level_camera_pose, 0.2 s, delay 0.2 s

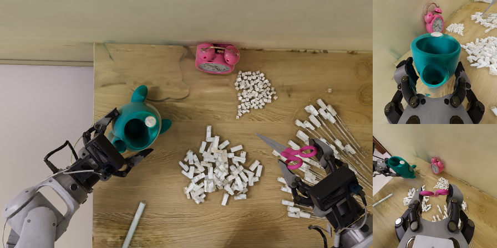R 260 730 -106, -50 46 74, 83 2 55, 61. L -29 869 -77, 70 34 62, 64 8 -76, 93. Camera 949, 9 99 -7, 100 -9 0
R565682224450546574583502555061 L493717231570534562564508424093

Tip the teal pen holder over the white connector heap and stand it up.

R565683223450546574583502555020 L490724233572528564567500425054
